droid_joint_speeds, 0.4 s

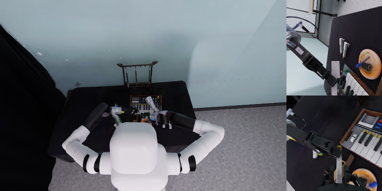R joints 68 53 -86 -119 110 22 -27, 407 -3 178, 43 64 -64, 54 -75 -38, 22. L joints -41 46 52 -89 29 -45 -23, 437 30 176, 15 -91 -39, -16 37 -92, 12. Camera -148 -30 1257, 57 1 -82, -1 -100 -1

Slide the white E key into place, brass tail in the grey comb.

[0.11, 0.21, 0.07, -0.26, 0.20, 0.13, -0.18, 0.58, 0.03, 0.02, 0.01, 0.06, -0.06, -0.07, 0.03, 1.00]
